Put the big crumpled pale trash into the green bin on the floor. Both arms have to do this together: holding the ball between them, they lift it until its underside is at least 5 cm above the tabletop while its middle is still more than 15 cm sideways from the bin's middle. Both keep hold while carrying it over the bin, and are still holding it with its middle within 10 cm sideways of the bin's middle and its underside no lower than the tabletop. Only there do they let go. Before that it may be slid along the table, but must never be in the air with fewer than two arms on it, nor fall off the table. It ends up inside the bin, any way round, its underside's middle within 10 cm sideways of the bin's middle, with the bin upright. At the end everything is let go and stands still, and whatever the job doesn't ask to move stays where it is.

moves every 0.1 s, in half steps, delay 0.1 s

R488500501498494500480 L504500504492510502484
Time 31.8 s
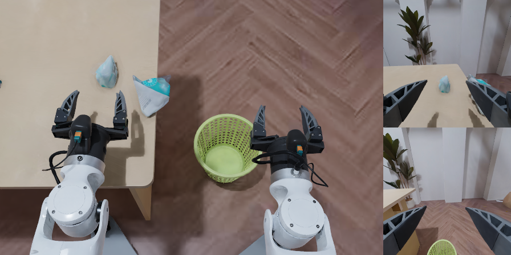C567 R548688343503515599600504496081e544660202 L449680349505516599600503495082e443659207

R478500499494486500480 L508498506486518507484
R464498500492480500488 L507488512481526511491
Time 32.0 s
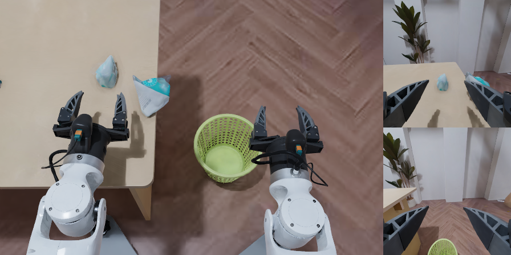C567 R545688343497517598600505502066e545660202 L451681350512523597599505486071e439659208

R456498500492476500500 L513490513475532511500
R450498501492474500500 L511482517477534513500
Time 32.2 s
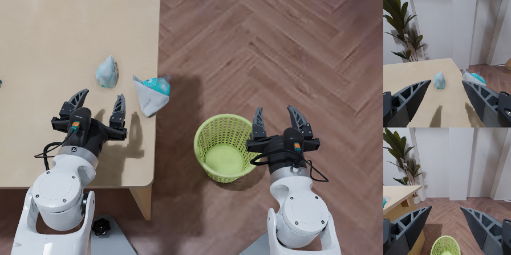C567 R541689343491520598600505508065e547660203 L452681350520531593597507477071e434659211

R452496503492474500500 L513482517477536513500
R450494503492474500500 L513482517475536513500
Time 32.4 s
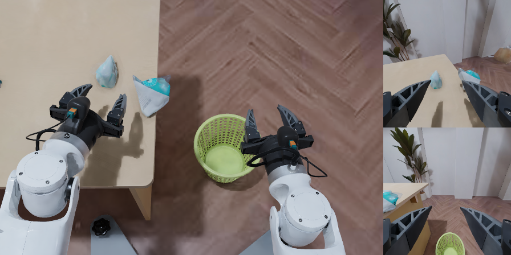C567 R535689343479524595598506520065e551660204 L454680352533543584591508460071e424658219

R450494503492474500500 L511482519475534513500
R450494503492474500500 L513486519475534513500
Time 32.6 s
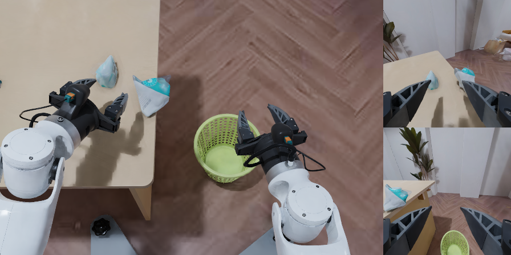C567 R530689343470527591596507529065e553660206 L456679353541553574585507448071e417656228

R450494503490474501500 L513488519475534513500
R448494503490474501500 L513488517475534513500
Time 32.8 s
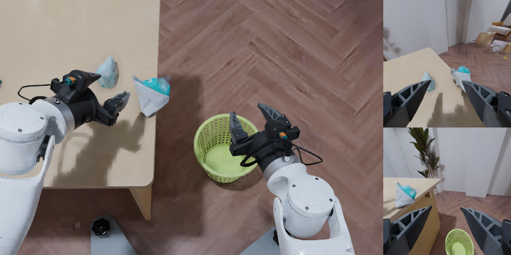C567 R525689343462531587592509537065e555661208 L458678354548562563577505437071e410652238

R448492503492474500500 L511490517473536513500
R448496501492474500500 L509492518473536513500
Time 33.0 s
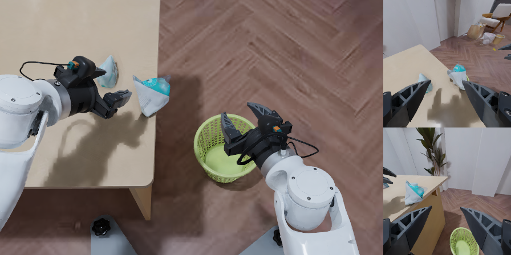C567 R519688342454534582588511545065e558661212 L460678355553570549568500426071e405646248

R450498501492474500500 L507492520475534513500
R450498503492474500500 L507496516475534513500
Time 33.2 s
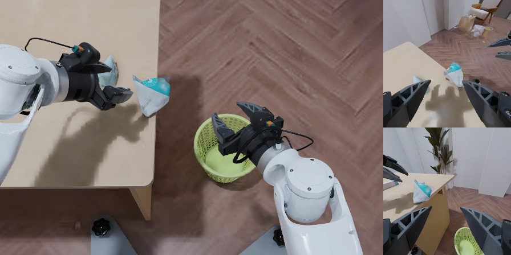C567 R514688342446536576584513553065e560661215 L461678355555576534557495418071e403639259

R452498503490474501500 L507498516473534513500
R456498502492476500500 L503498516477530513500
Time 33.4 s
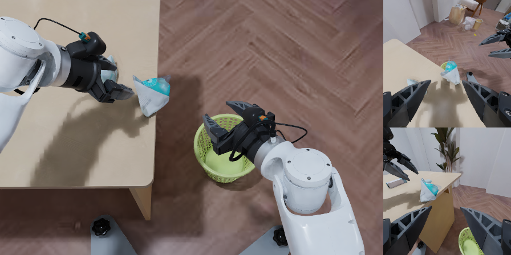C567 R510688342441538571580515559065e561661219 L462678356555580522549490414071e404634266

R462498504494480500500 L505498514481526511500
R474500501494486500500 L504502508484518509500
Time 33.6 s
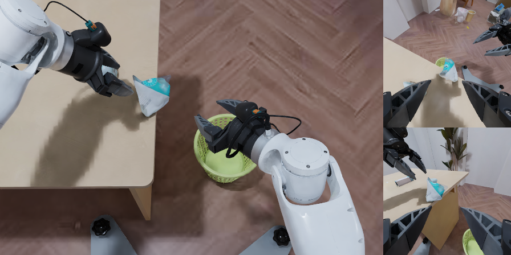C567 R506688342435539565575517564065e562661223 L462678357554584510541485410071e406629274

R484498503496490500500 L502500508490512507500e514460539
R492500502 L500500506496506502500e503474520
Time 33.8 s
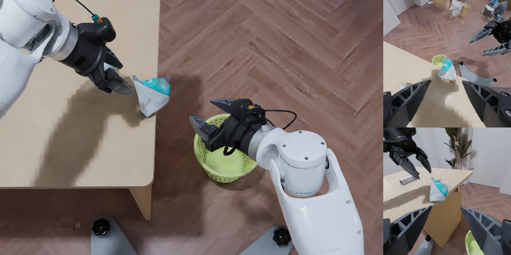C567 R504688342433540562573518567065e563661225 L463678357553585505537482409071e408626278

L496500504
L496500502
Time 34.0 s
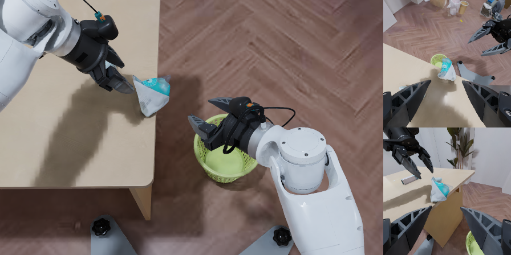C567 R504688343433540562572518567065e563661226 L463678358552585504536482409071e408624279

hold
hold
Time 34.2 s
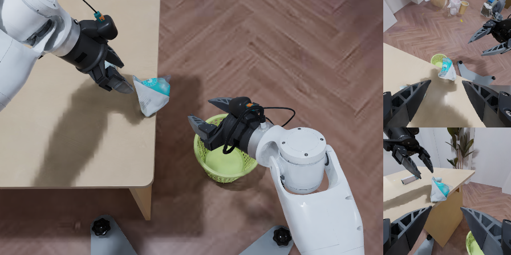C567 R504688343433540562572518567065e563661226 L463679358552585505537483409071e408624279

L508528506500496500500
L519552511500492500500
L524558507498492500500
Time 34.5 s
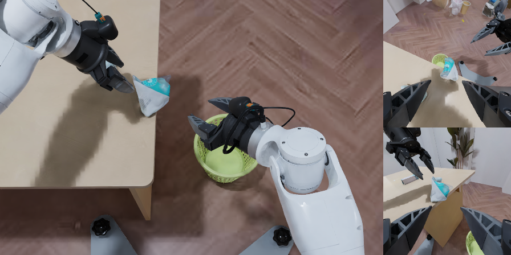C567 R504688343433540562572518567065e563661226 L464683359552585506539483410071e410626279

L522544503
L520534503
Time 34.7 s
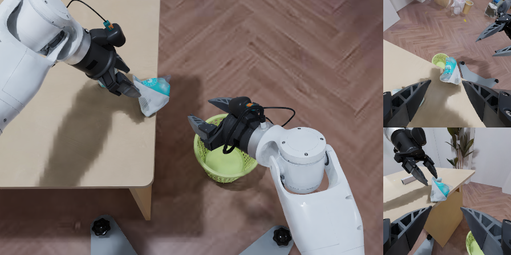C567 R504688343433540562572518567065e563661226 L467688360552585507541482410071e413628279

L518528501
L512524501
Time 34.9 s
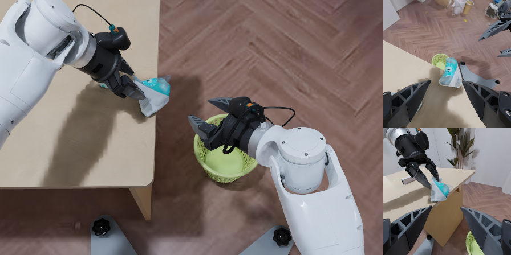C567 R504688343433540562572518567065e563661226 L468690360552585507541482411071e414629280

L508518500
L508514500
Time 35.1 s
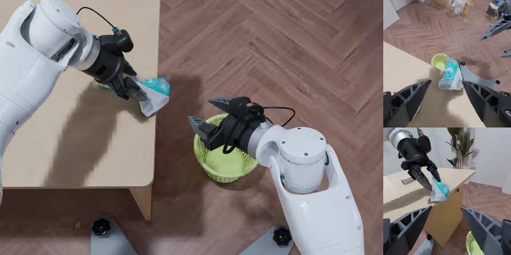C567 R504688343433540562572518567065e563661226 L469692360552585507541482411071e415629280

L508514500e502496504
L508516500e502496504
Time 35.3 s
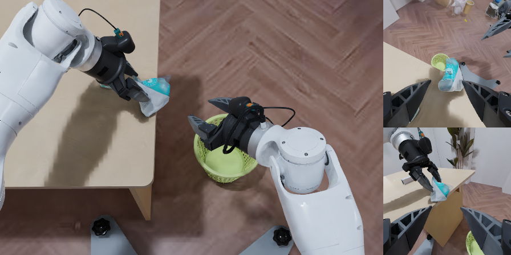C567 R504688343433540562572518567065e563661226 L470694360552585507541482411071e415629280

L504514502
L506512504
